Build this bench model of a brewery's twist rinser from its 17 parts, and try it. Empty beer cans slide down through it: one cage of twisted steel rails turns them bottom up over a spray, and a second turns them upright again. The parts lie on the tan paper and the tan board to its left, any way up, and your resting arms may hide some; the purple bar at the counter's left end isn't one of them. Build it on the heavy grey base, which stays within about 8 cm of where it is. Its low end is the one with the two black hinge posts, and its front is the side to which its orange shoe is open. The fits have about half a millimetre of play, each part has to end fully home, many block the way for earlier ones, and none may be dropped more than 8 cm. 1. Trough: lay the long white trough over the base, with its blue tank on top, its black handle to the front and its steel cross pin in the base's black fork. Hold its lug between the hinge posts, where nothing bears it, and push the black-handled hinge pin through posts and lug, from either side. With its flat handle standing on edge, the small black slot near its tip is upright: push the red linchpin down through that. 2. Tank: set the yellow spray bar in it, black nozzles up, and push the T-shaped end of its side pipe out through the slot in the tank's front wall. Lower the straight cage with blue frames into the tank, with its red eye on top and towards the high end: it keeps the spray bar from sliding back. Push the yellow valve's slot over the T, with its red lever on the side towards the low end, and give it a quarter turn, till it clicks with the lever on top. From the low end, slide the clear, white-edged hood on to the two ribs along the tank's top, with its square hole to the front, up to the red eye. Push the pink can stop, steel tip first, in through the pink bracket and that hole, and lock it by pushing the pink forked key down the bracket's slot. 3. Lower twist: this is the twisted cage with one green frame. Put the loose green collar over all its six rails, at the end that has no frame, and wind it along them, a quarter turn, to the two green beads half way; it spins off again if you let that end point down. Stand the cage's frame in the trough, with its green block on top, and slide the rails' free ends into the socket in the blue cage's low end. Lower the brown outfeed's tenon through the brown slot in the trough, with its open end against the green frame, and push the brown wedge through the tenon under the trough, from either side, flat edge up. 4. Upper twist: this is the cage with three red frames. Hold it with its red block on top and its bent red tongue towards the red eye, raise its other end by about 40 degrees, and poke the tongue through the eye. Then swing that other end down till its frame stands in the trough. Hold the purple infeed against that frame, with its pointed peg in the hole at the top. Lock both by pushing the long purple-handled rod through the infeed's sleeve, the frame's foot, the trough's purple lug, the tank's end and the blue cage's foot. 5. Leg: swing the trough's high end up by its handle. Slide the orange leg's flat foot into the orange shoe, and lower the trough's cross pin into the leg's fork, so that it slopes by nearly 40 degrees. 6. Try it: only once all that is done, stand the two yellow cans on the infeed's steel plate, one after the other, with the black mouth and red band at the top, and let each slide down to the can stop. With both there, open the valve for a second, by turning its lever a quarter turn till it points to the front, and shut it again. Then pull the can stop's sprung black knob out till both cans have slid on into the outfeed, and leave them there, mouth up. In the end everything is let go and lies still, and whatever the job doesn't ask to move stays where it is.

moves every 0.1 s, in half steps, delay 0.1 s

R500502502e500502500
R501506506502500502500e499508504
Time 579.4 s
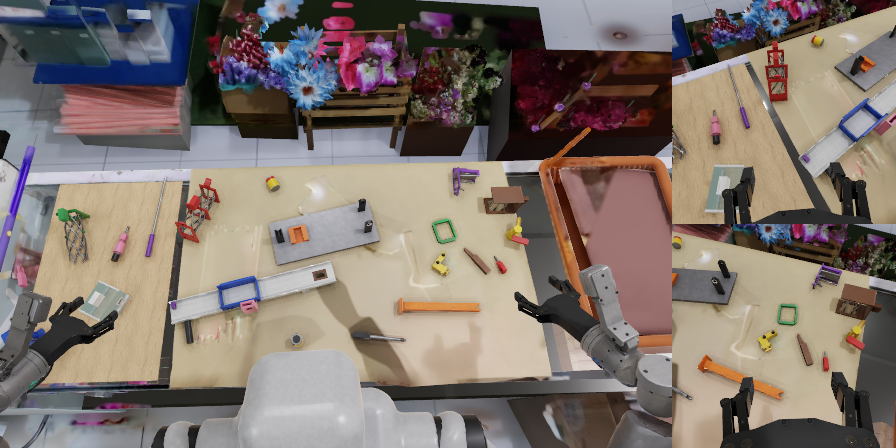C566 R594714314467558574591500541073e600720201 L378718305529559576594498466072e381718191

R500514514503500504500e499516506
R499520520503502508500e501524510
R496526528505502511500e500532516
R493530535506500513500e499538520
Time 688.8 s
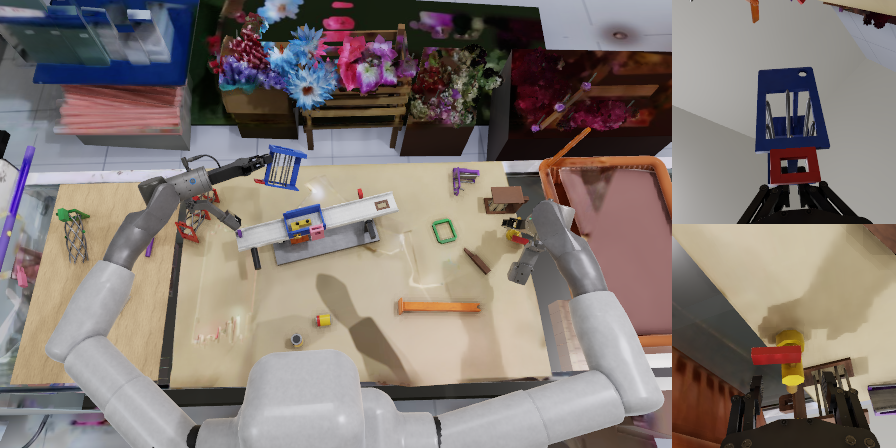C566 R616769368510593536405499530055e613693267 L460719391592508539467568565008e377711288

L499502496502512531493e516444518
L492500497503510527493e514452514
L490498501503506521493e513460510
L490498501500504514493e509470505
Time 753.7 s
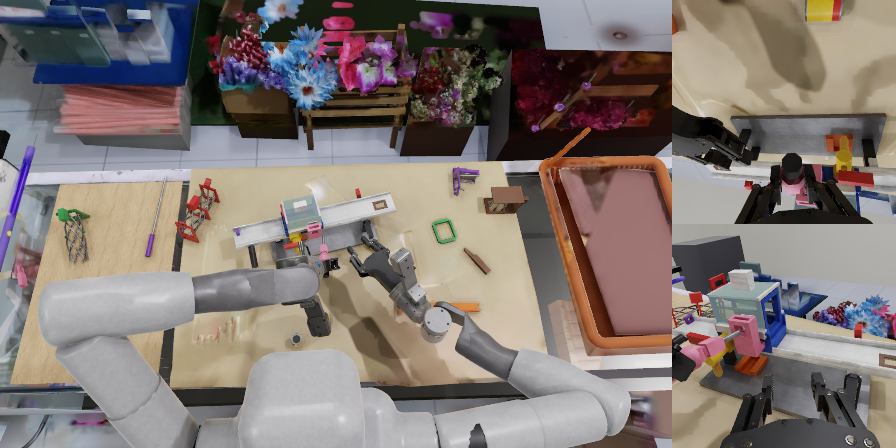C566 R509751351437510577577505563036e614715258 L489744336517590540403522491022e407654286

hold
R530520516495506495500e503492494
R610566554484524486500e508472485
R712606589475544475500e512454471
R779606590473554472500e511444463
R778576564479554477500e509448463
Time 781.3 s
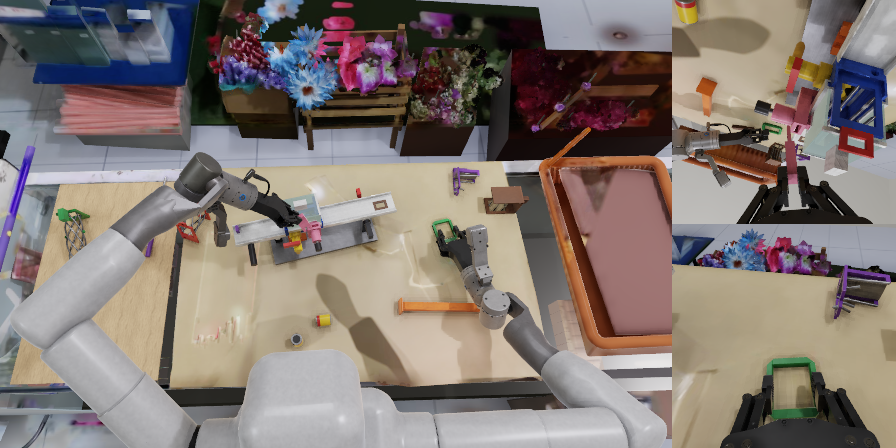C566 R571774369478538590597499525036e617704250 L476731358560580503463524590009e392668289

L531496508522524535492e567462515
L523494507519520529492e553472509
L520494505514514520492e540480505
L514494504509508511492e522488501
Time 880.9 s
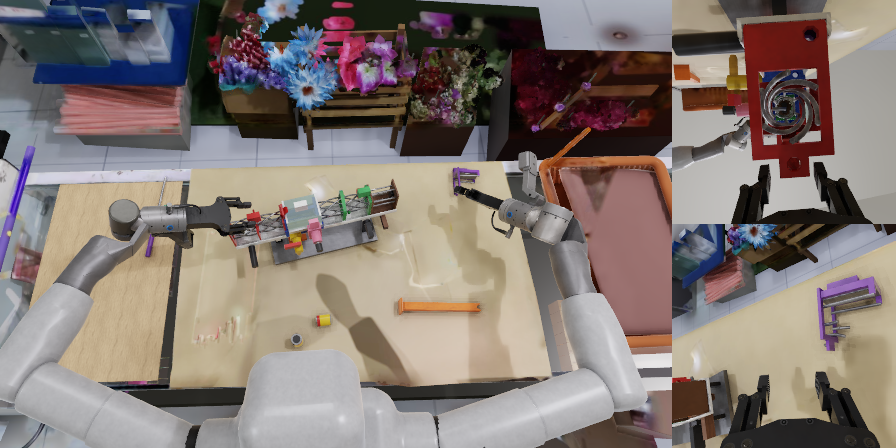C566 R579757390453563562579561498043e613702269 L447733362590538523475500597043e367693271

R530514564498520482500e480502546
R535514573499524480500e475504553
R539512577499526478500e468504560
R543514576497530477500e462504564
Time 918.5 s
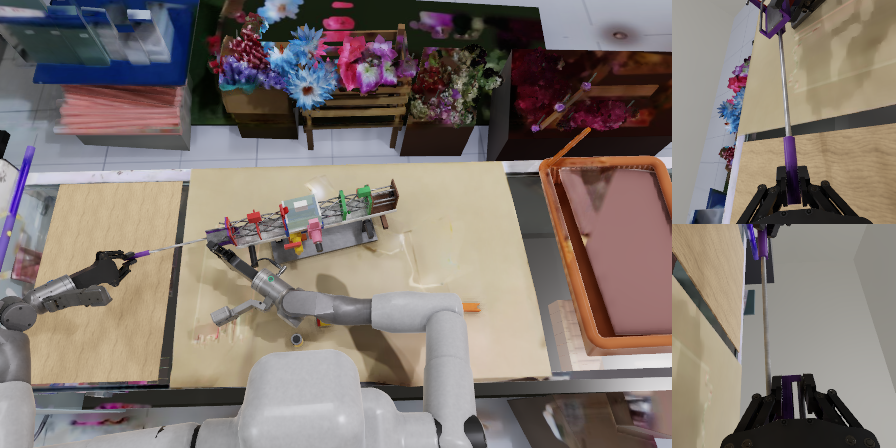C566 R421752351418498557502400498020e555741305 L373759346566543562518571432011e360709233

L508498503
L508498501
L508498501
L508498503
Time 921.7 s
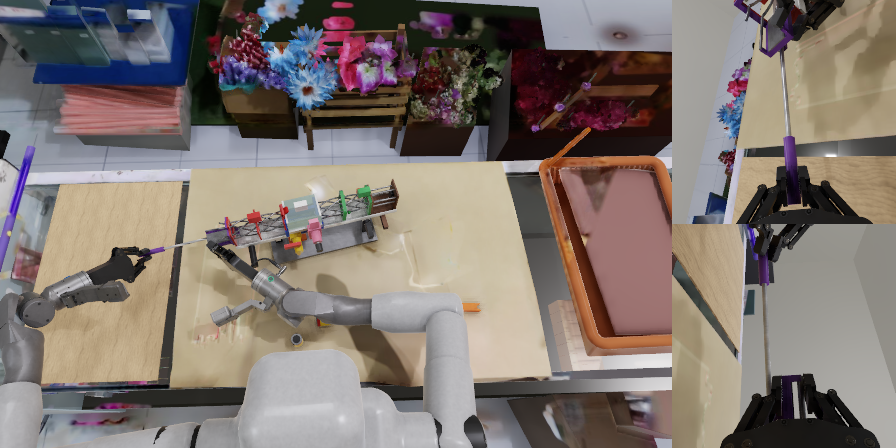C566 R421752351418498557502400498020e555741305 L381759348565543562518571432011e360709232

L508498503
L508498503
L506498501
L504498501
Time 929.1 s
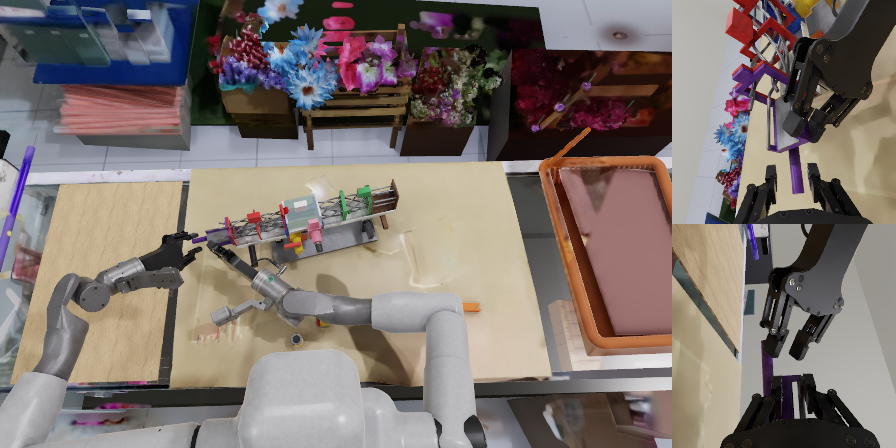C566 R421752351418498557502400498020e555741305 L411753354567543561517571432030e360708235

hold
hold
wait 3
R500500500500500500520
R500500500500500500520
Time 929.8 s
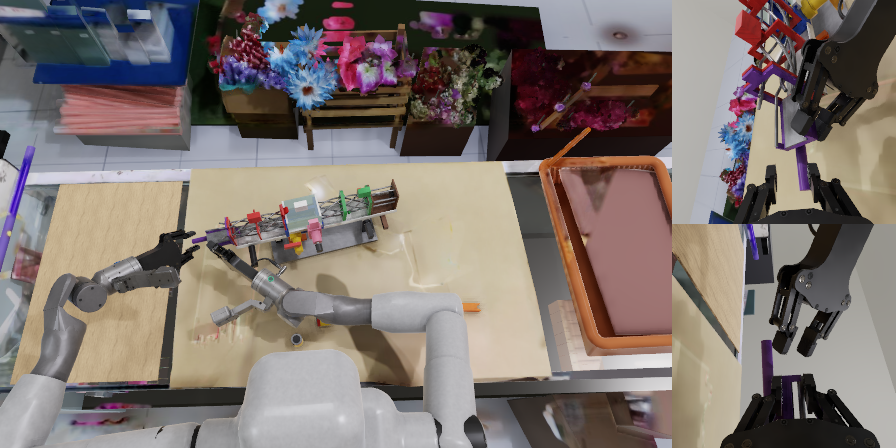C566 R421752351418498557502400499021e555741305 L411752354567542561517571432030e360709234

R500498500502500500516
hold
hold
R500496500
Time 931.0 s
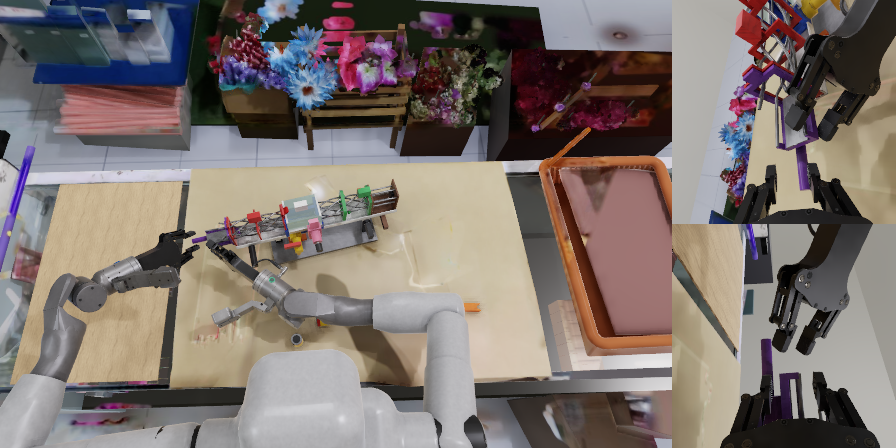C566 R422752349418497557502400497039e557742304 L411752354566542562517572432030e360709234

R578506445e580506470
R572500445e574502469
R549500460e551500476
R520502482e522500489
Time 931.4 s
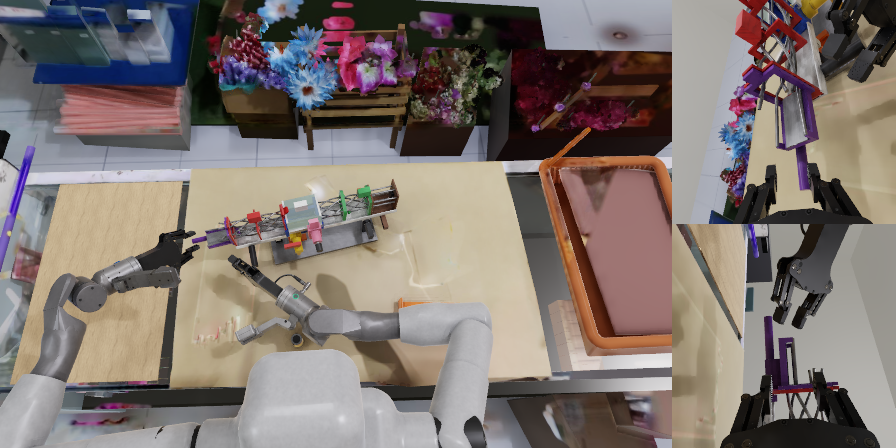C566 R436752340418497557502400497039e570742300 L411752354566542562517572432030e360709234

R504502497
hold
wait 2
R504502501492498499500e508496499
R514506502481492494500e525484497
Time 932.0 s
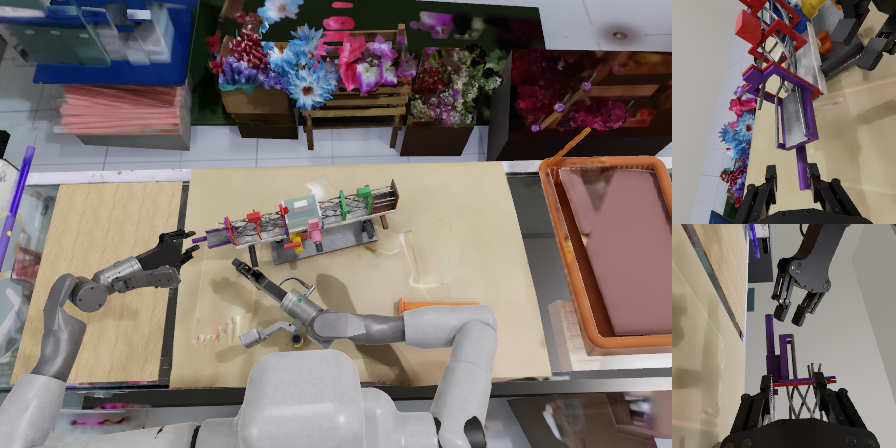C566 R438753338418498557501400499039e573742298 L411752354566542562517572432030e360709234

R527498497469486490500e545468496
R537480482463478487500e561454494
R542460455463470487500e568446488
R547444431469466488500e567444482
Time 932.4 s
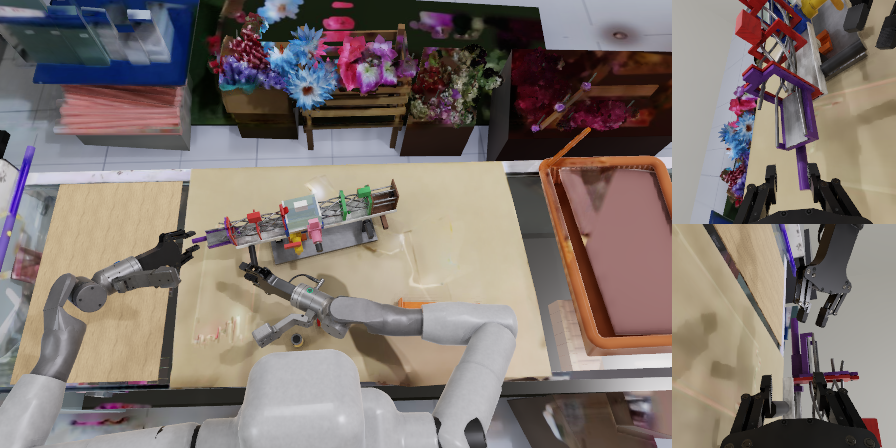C566 R443754334412520542490404525039e582736297 L411752354566542562517572432030e360709234

R547438419479464489500e559448477
R540444426487470492500e547458480
R526462453495482495500e528474485
R510482481500492500500e511488493
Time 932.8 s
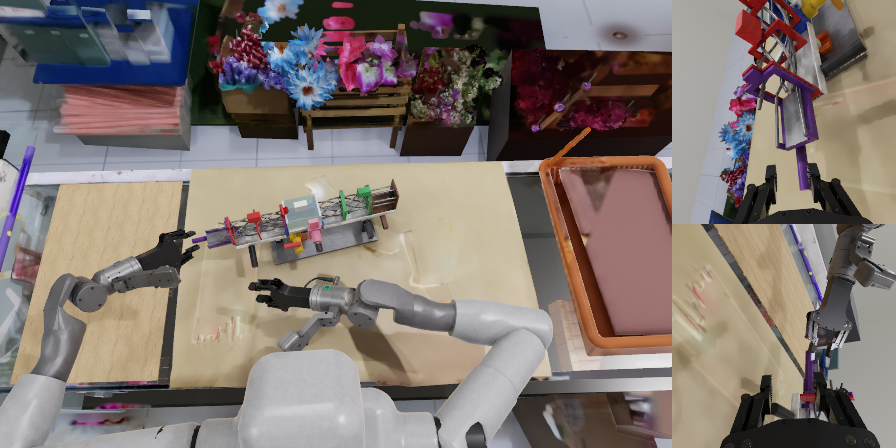C566 R452744318407532517476410536039e593727293 L411752354566542562517572432030e360709234

R502494498
hold
hold
hold
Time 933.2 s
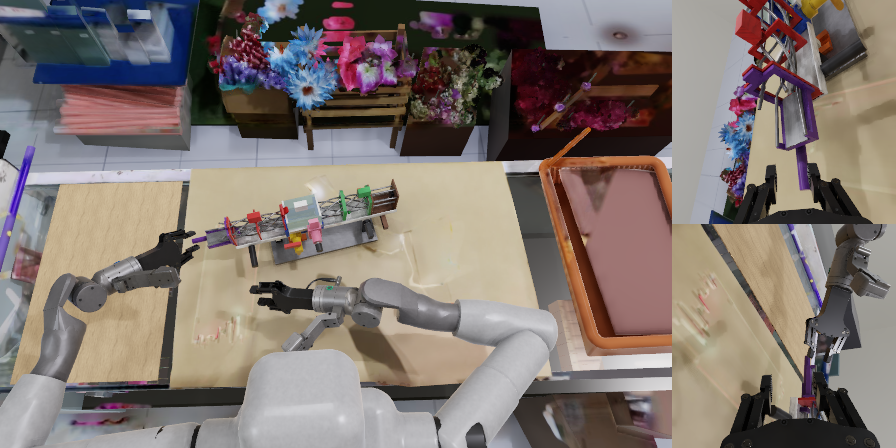C566 R452743317406531515475410535039e595725292 L411752354566542562517572432030e360709234

hold
R511510505497502496500e506496497
R546544522484506484500e522486483
R594580540471510472500e543474461
R643598550460516465500e560462441
R680594543452520464500e566452424
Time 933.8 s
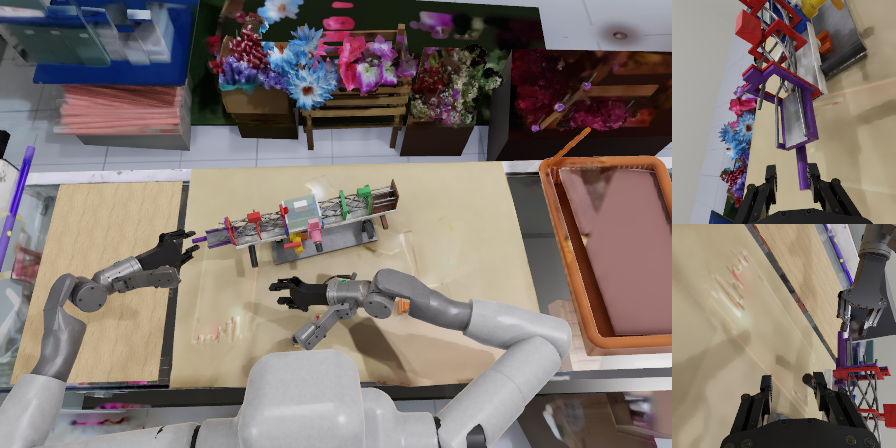C566 R466754321412547512465421551039e600721286 L411752354566542562517572432030e360709234

R700574527447522469500e564446409
R707544508446522477500e557444400
R698514493451522486500e546444395
R679490484461522493500e533448397
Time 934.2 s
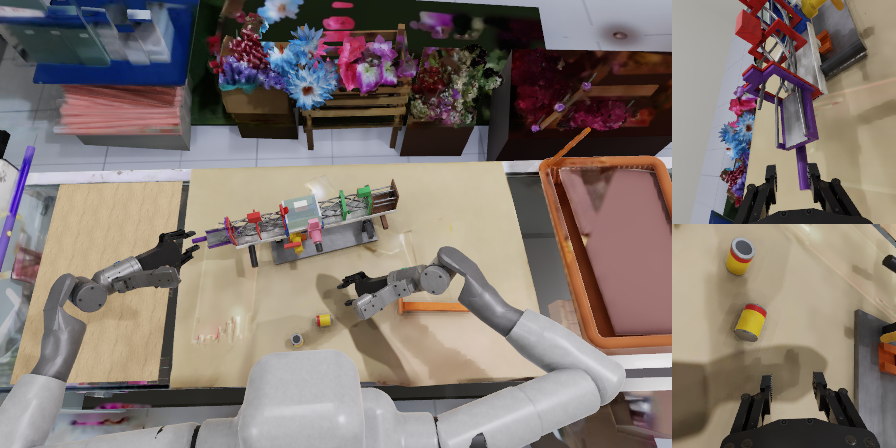C566 R506767323424565499461456581039e612711268 L411752354566542562517572432030e360709234

R648476478470520498500e522456408
R609472480480516501500e511466429
R566480486490510501500e506480456
R527494495e502492484
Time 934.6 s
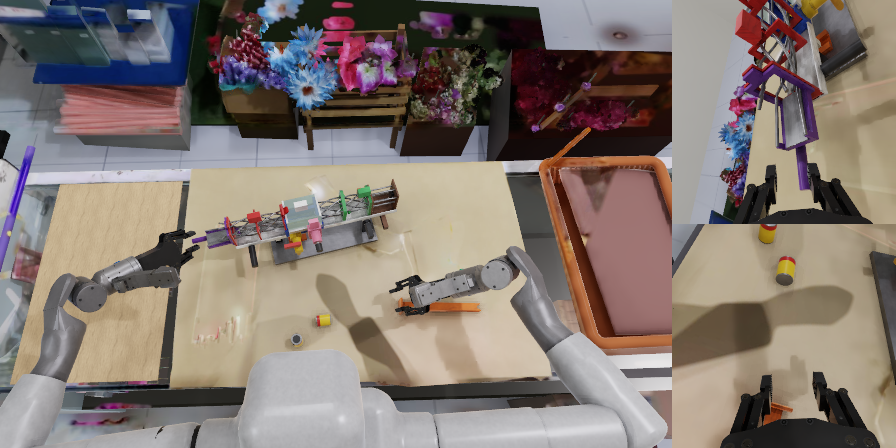C566 R533763318424565495471474592039e617703252 L411752354566542562517572432030e360709234

R504500499
hold
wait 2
R528522504486516500500e501498492
R588568505460548499500e502488472
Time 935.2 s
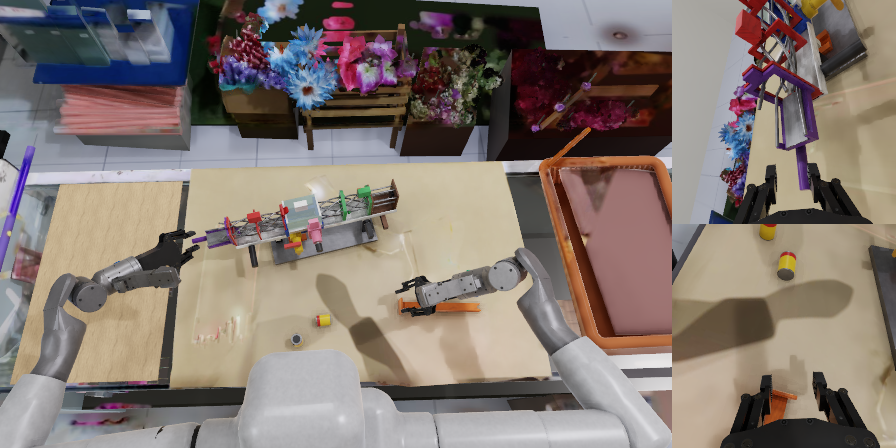C566 R536763318424565496474476594039e617701249 L410752354566542562517572432030e360709234

R611584500454558496500e500484466
R566552492474530497500e501490480
R515514494494506499500
hold
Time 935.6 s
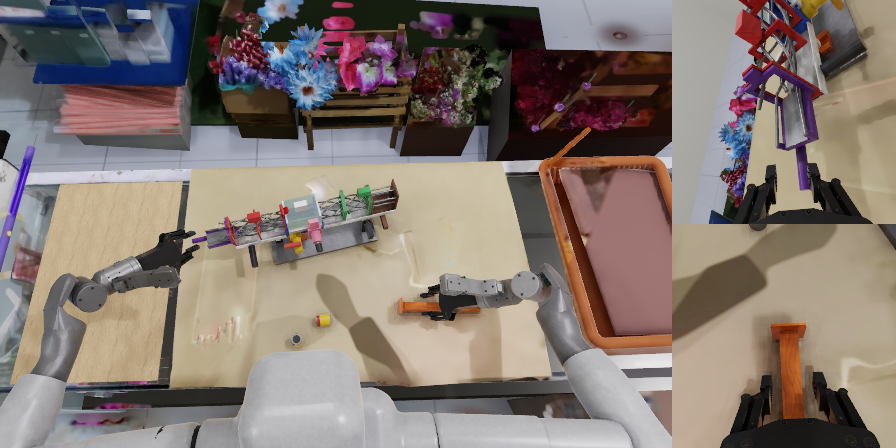C566 R551774318425566502501497600039e617700245 L410752354566542562517572432030e360709234

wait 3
R498504500500500500508
R494506499500500498508
R494508499498500498505
R492506499
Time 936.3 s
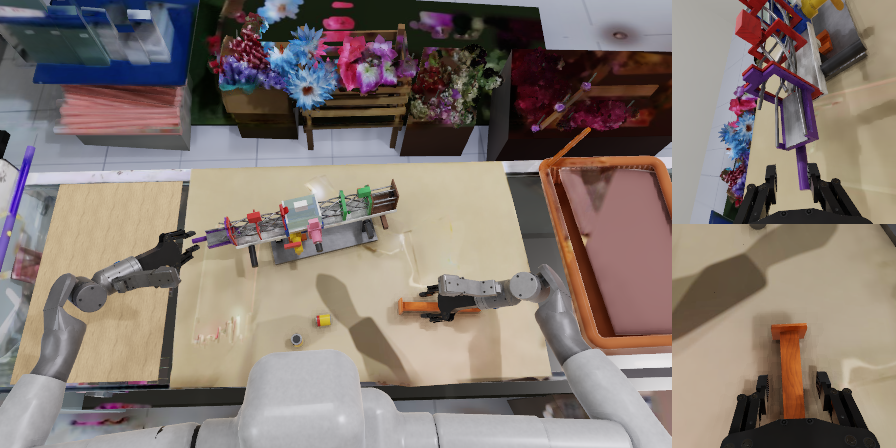C566 R550774318425566502501497600046e617700245 L410752354566542562517572432030e360709234

R494506499
R494506499
R494506499
R494506499
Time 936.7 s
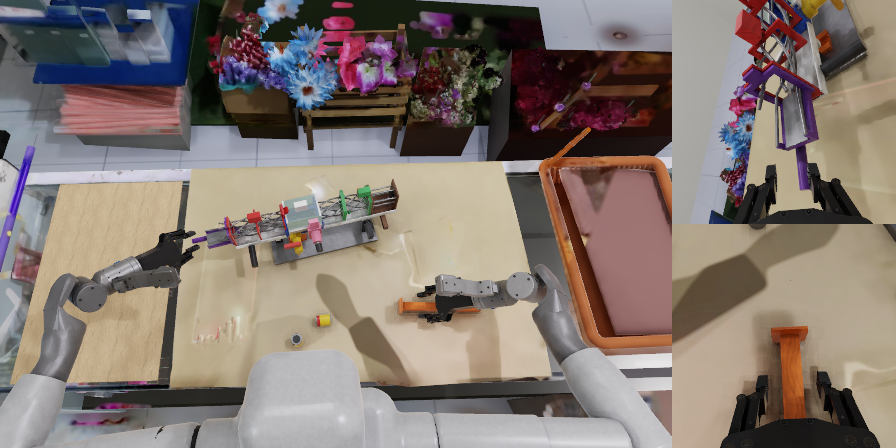C566 R549775318425566502501498600046e617700246 L410752354566542562517572432030e360709234

R494506499
R494504499
R494504499
R496506499
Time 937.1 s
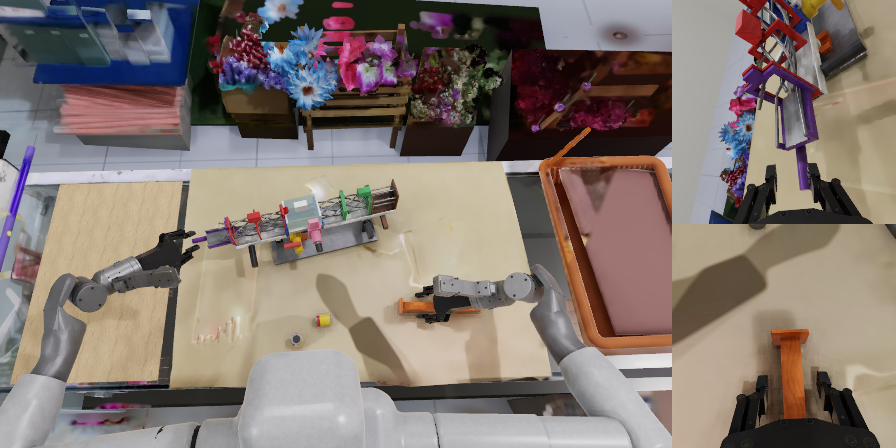C566 R548776318425566502501498600046e617700246 L410752354566542562517572432030e360709234

R494506499
R494506499
R494506499
R496504499
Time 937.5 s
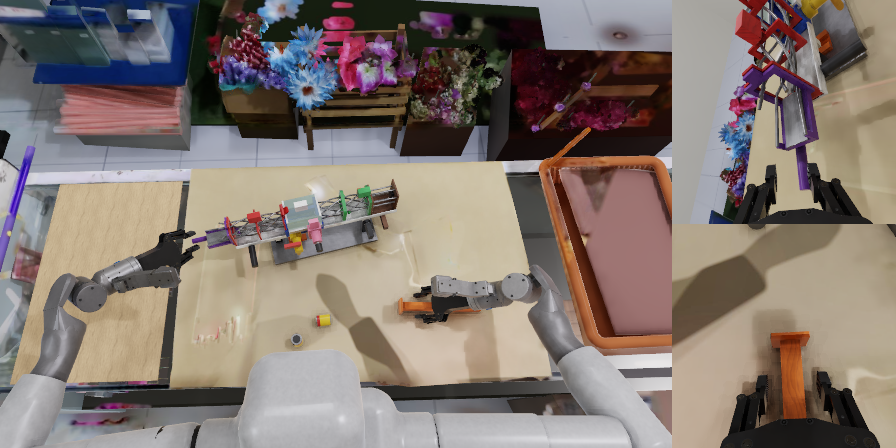C566 R547777318425566502501498600046e617701247 L410752354566542562517572432030e360709234

hold
hold
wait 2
R500500500500500500460
R500500500500500500460
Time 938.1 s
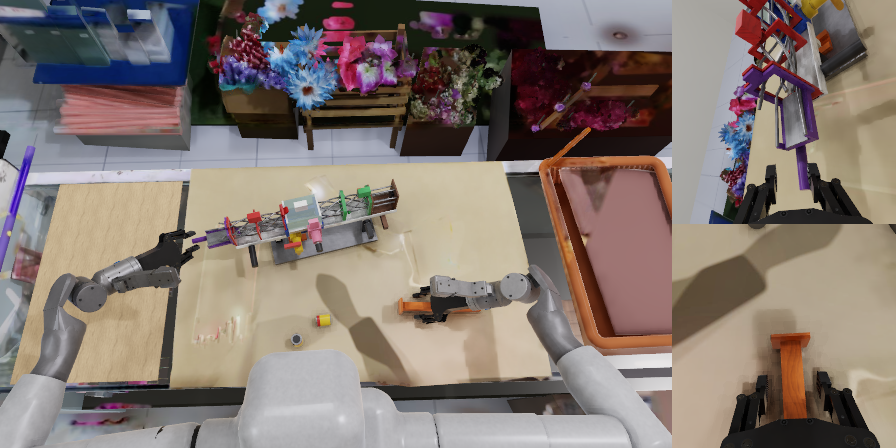C566 R546777318425566502501498600040e617701247 L410752354566542562517572432030e360709234

R500500500500500500467
R500500500500500500482
R500500500500500500482
R500500500500500500482
R500476500
R500450500
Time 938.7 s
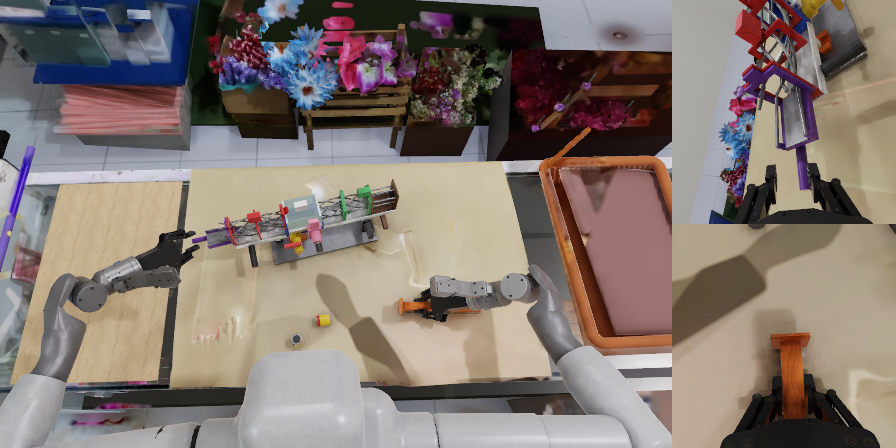C566 R546777318425566502501498600019e617701247 L410752354566542562517572432030e360709234

R501460504
R501484504
hold
hold
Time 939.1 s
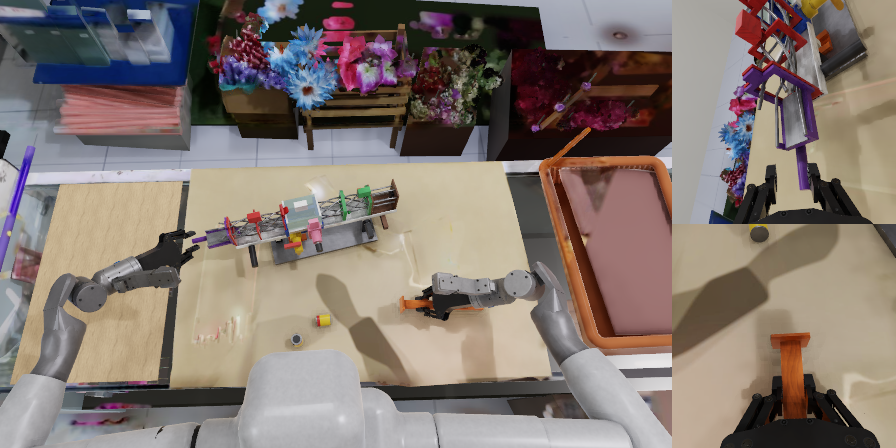C566 R547771318425566502501498600019e617700245 L410752354566542562517572432030e360709234

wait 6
L500500500502500500500e501500496
L498500500509500505500e501500492
L501502496519502508500e502500484
L507502489525504509500e503500480
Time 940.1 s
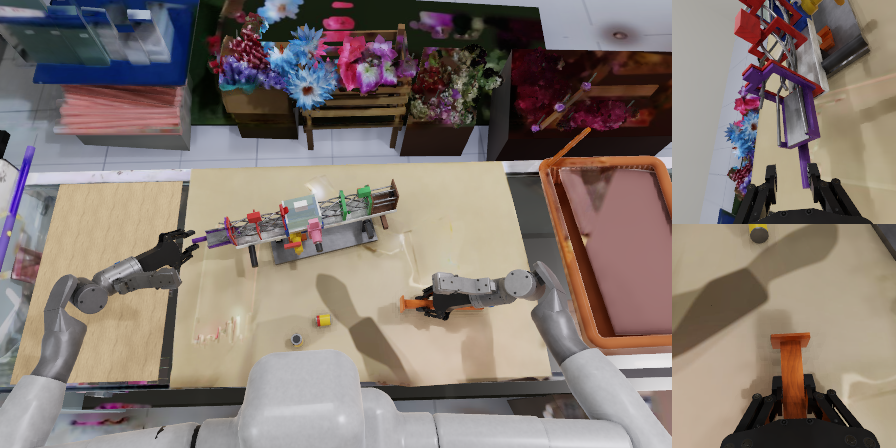C566 R547771318425566502501498600019e617699245 L410752355565541564515576437030e360709233

L515500480529508510500e503496476
L522494469531512508500e503492474
L530492457530516506500e503490474
L537492448526518505500e505488474
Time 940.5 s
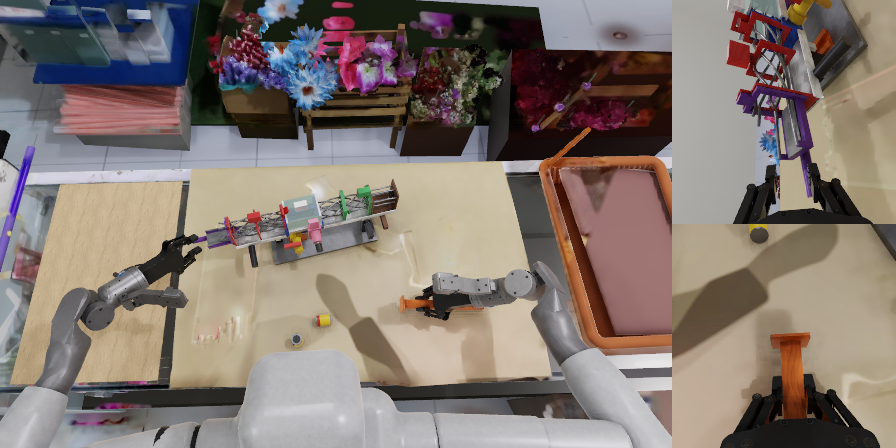C566 R547771318425566502501498600019e617699245 L414750350568530567505589456030e361708228

L539492445522520503500e505484476
L537492444518520500500e505484480
L528496453512514500500e504486484
L518498470504508499500e503490490
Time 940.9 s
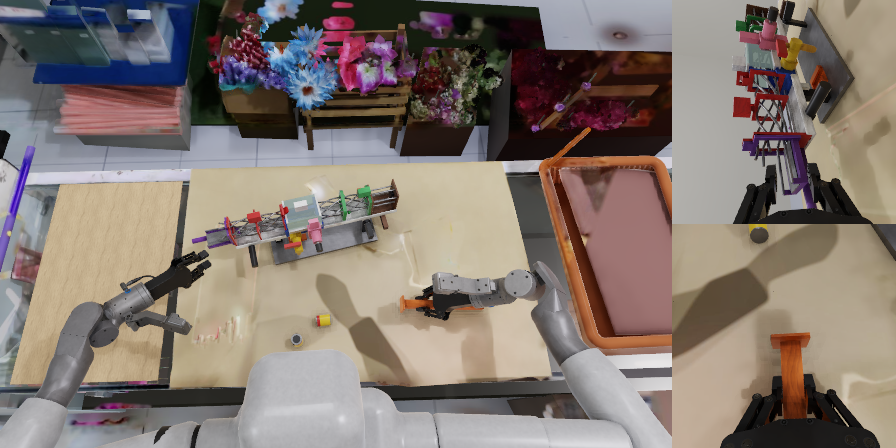C566 R547771318425566502501498600019e617699245 L421748340576521562498596471030e362705225

L508500487e501496496
L501500496
hold
hold
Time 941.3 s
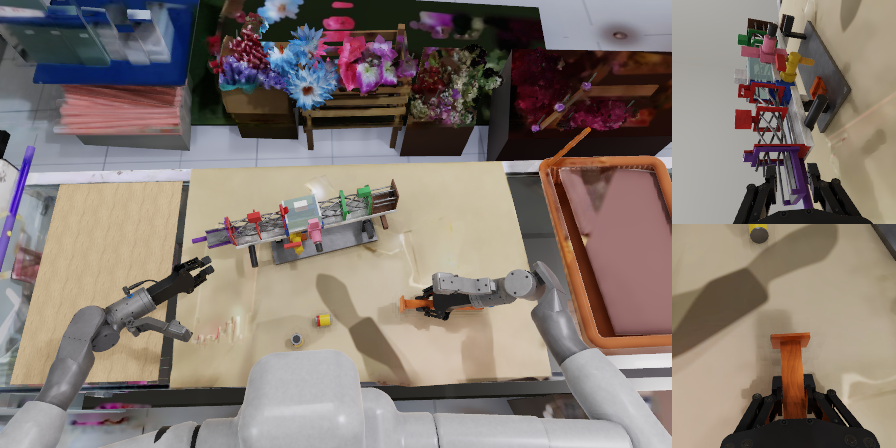C566 R547771318425566502501498600019e617699245 L423748337578520560498596472030e362704224

hold
L502504502502500502500e499498506
L504514515505502505500e495496526
L513528528509506505500e489496551
L524540533513508506500e489500571
L540546531518512502500e492512580
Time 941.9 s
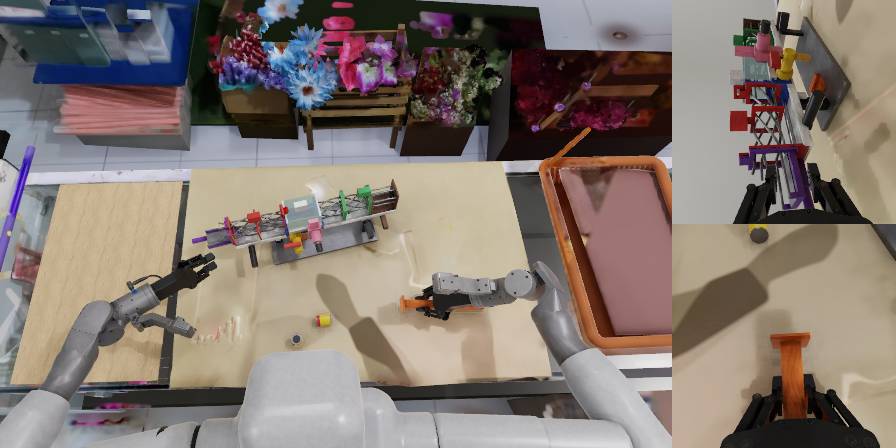C566 R547771318425566502501498600019e617699245 L425751341578518559494597478030e361704231

L556548521521514497500e496528582
L563544510521516493500e501540573
L563538496520516488500e507548559
L552530490514510488500e507546541
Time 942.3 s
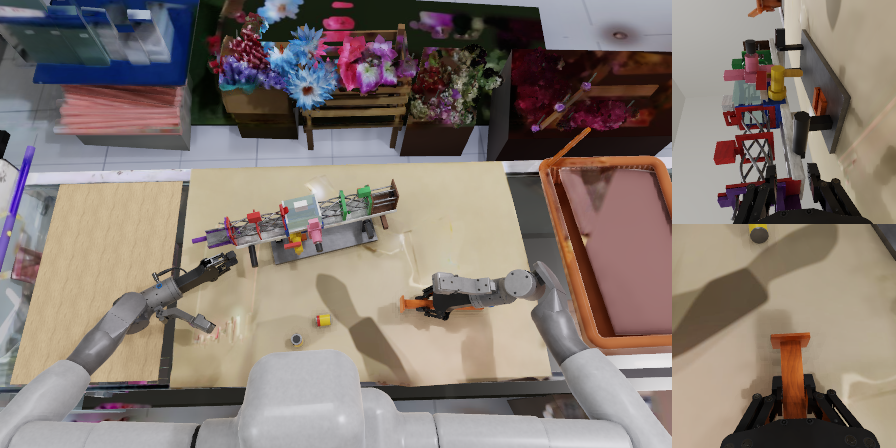C566 R547771318425566502501498600019e617699245 L436758345585506552495600496030e360709246

L531524492507506491500e505532521
L510510497e503514508
L500504500
hold
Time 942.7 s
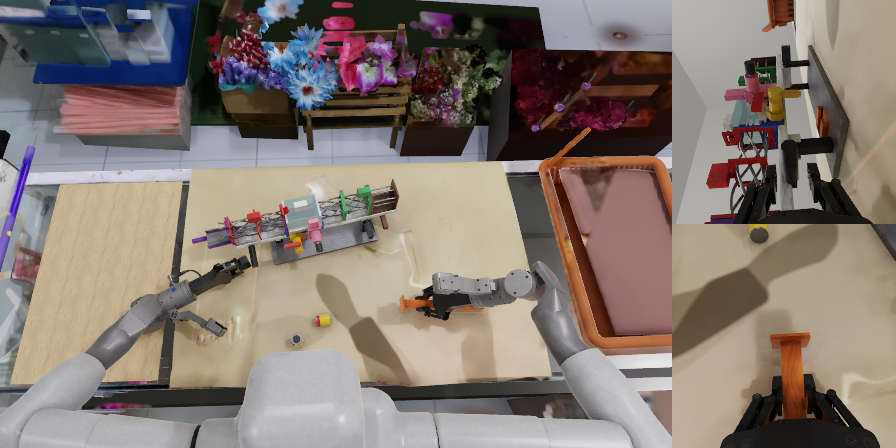C566 R547771318425566502501498600019e617699245 L441762344587499549500600501030e361715251

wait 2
L504500502
L507500505
L509500505
L508498503
L507496505
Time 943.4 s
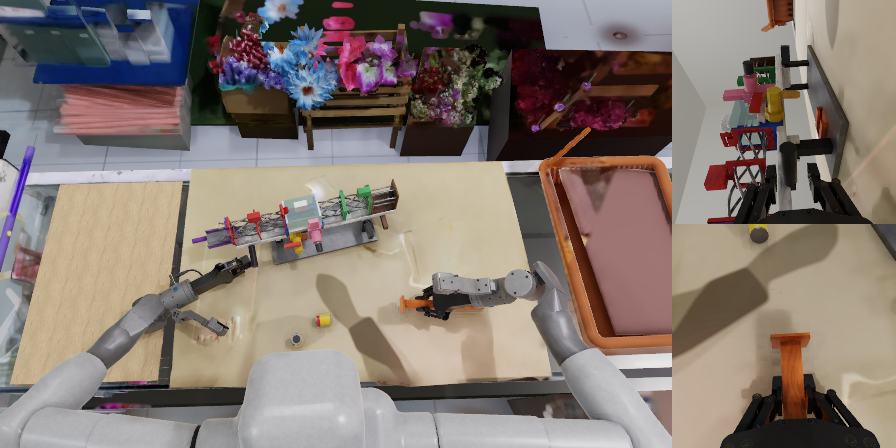C566 R547771318425566502501498600019e617699245 L442762344587499549500600501030e361715251

L507496505
L507496505
L507496505
L507496507
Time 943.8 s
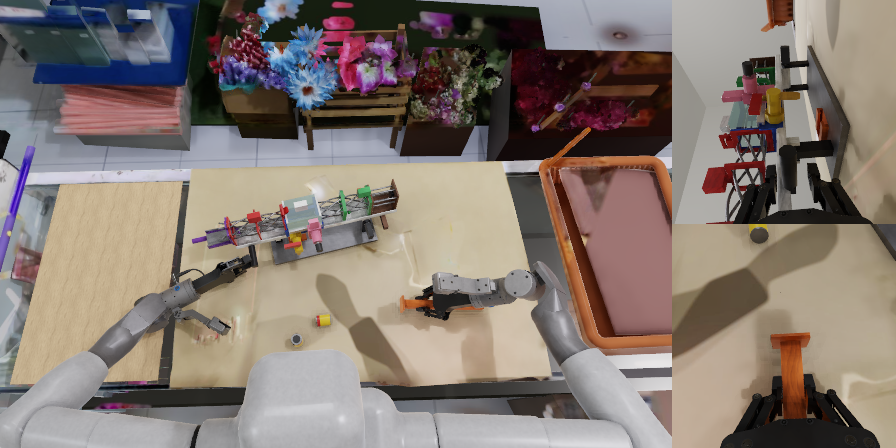C566 R547771318425566502501498600019e617699245 L443763345587500549500600501030e361716252

L507496507
L507496507
L507496507
L507496505
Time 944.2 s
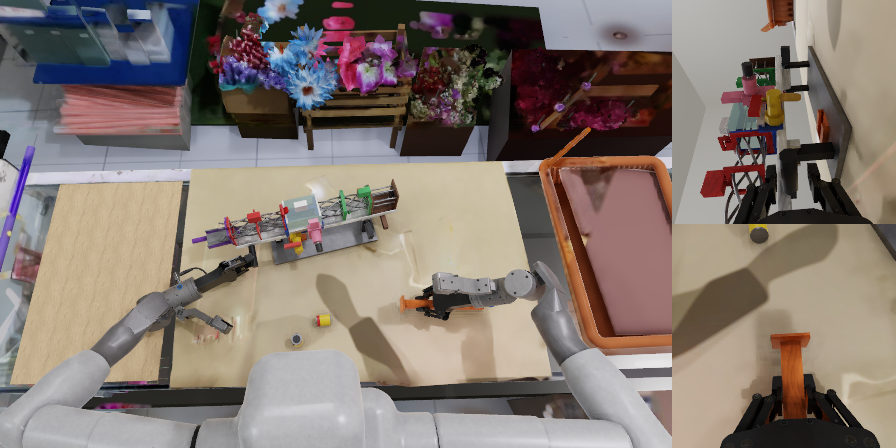C566 R547771318425566502501498600019e617699245 L445762345587500549500600501030e362716252

L507496505
L507496505
L505496505
L503496504
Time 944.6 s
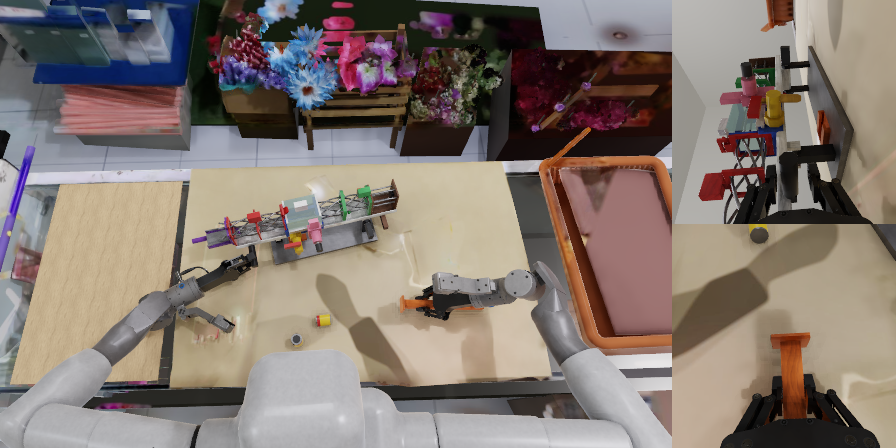C566 R547771318425566502501498600019e617699245 L446762346587500549500600501030e362717253

L502496502
L502496502
L502496502
L500496502
L500496502
L499496504
L499496504
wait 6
L500500500498500500470
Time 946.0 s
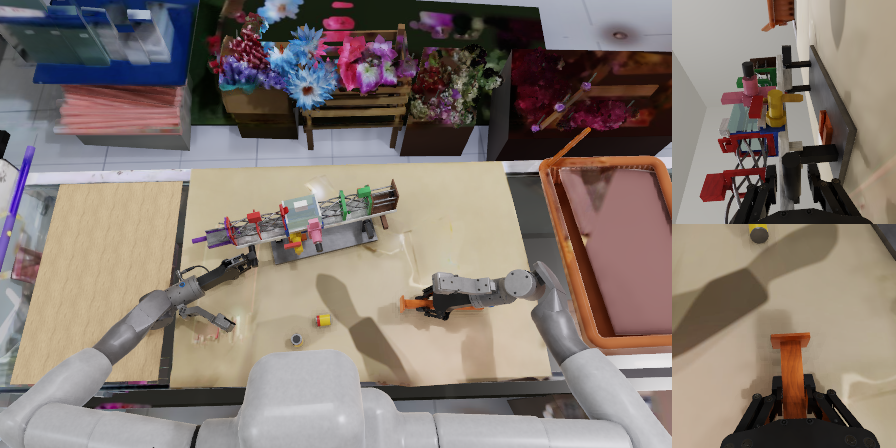C566 R547771318425566502501498600019e617699245 L446762347587499549500600501030e362717253

L500500500498500500470
L500500498500500500483
L500500498500500500485
L500500500500500500485
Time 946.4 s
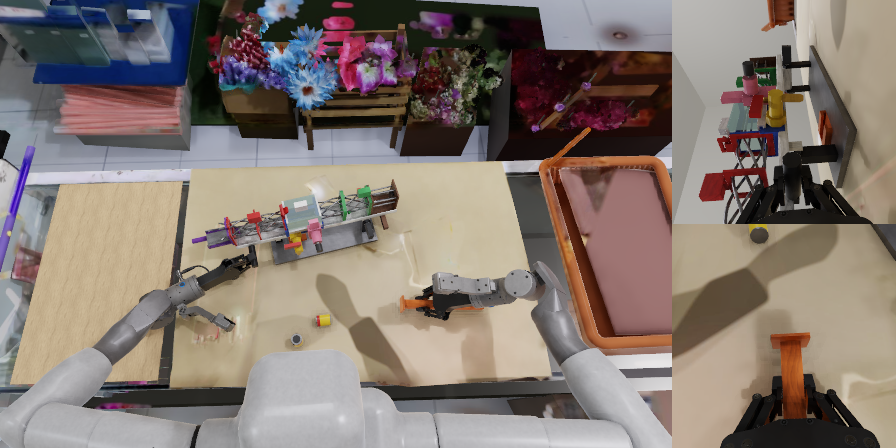C566 R547771318425566502501498600019e617699245 L446762347587500549500600501016e362716253

L500500498500500500485
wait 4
L500490500499500504490
L502480500499500508490
L502462502498500514490
L504446502498500516490
L509428505499500520490
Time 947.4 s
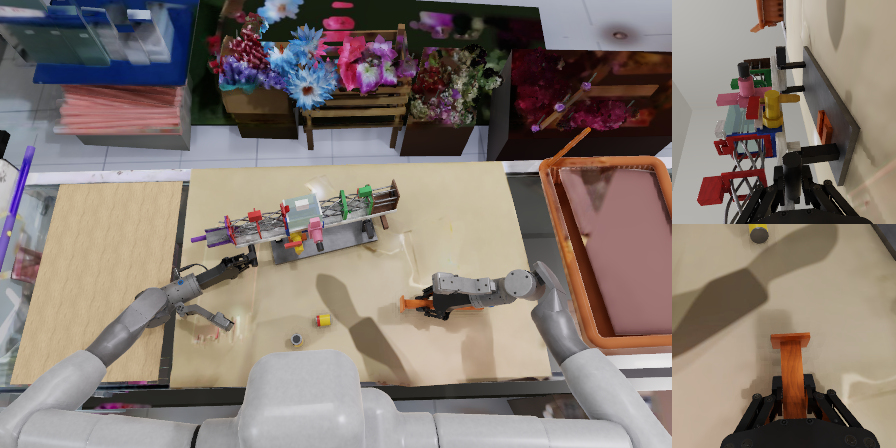C566 R547771318425566502501498600019e617699245 L446759346587508549492600497016e361713250

L513418506497500524490
L519412506499502526490
L523410507499502526490
L529412508499502526490
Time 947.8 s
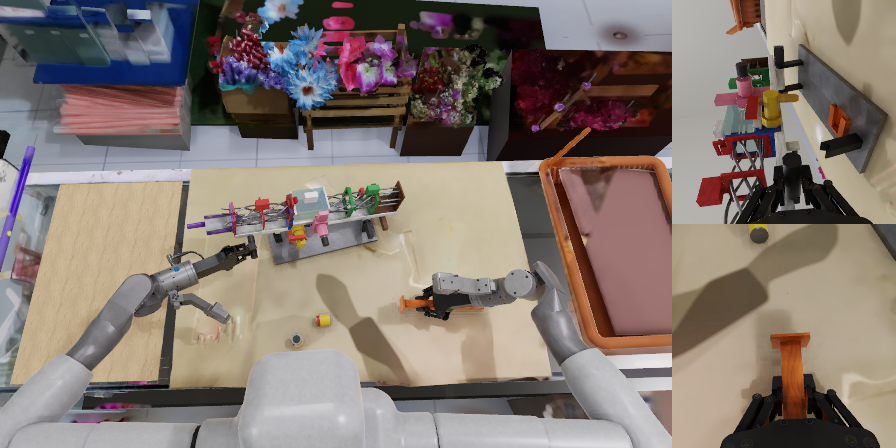C566 R547771318425566502501498600019e617699245 L449745347583527548474596492016e360707245

L533414508499502526490
L539416509499502526490
L543418510499504524490
L547420510499504524490
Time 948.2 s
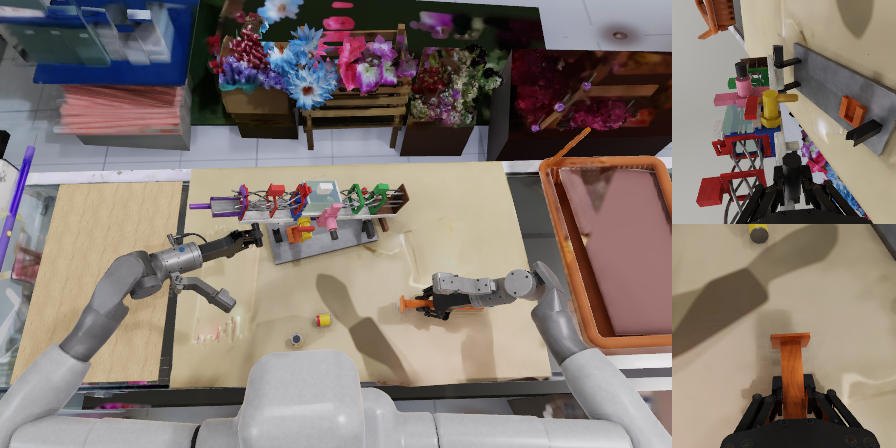C566 R547771318425566502501498600019e617699245 L454731349576546546454588487016e361707250

L551422511499502524490
L551432511499502522490
L547442510498504518490
L541454509498504514490
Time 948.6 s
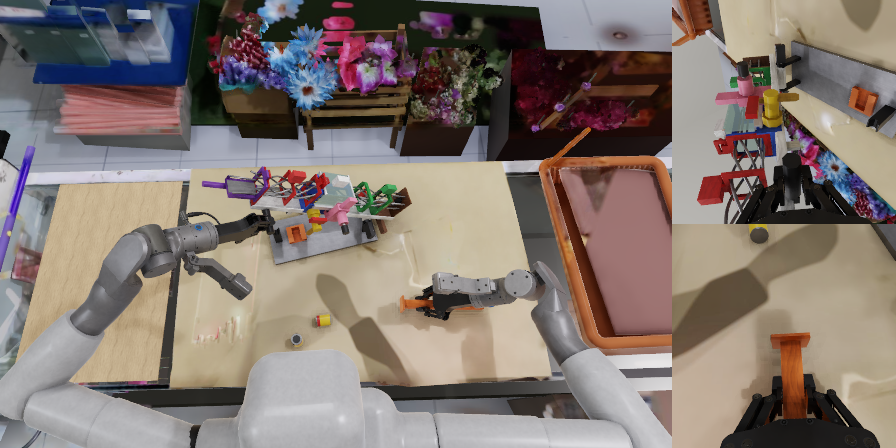C566 R547771318425566502501498600019e617699245 L462718351566561544439578484016e365706266

L537462507498502512490
L524478503499502506490
L512490502
hold
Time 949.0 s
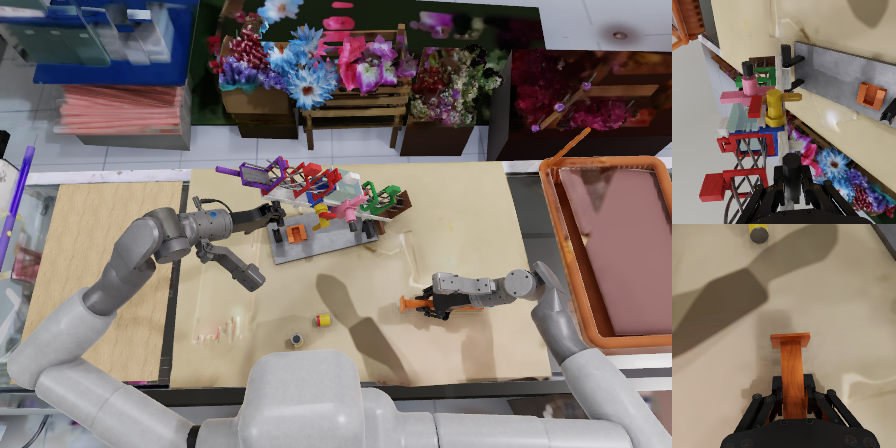C566 R547771318425566502501498600019e617700245 L467713352562566543433573484016e369703277

hold
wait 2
R490502499502496500490e499504506
R466502498506484497490e499512524
R434502496511466491490e498524550
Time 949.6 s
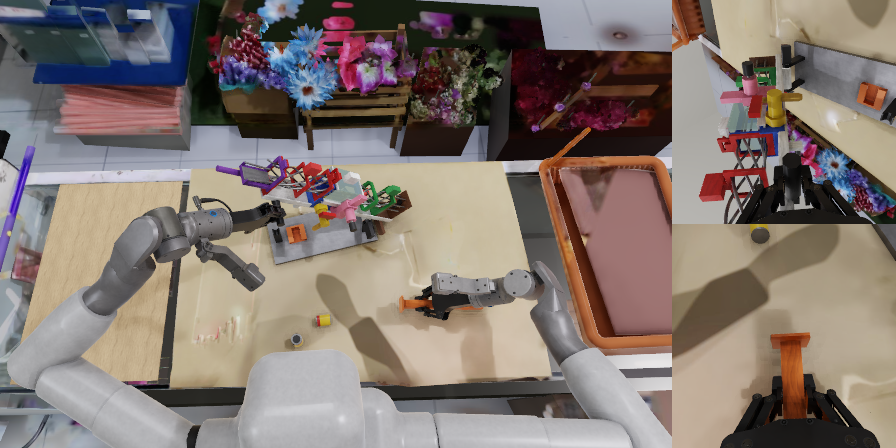C566 R545771318426567501498497600019e617700247 L467713352562566543433573484016e369703277

R408498494518452484490e492530576
R394490497527442479490e484526595
R389484500538436473490e474514610
R394476509548434468490e461500620
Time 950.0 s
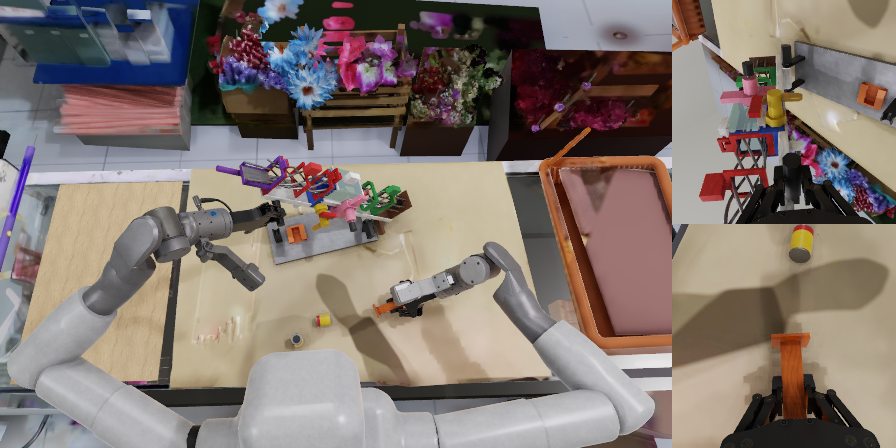C566 R528772317439578488462485591019e614705263 L467712352562566543433573484016e369703277

R400466513557434465490e448482622
R406456522563436464490e436464619
R412448525565440464490e426446609
R418442526567448468490e422436591
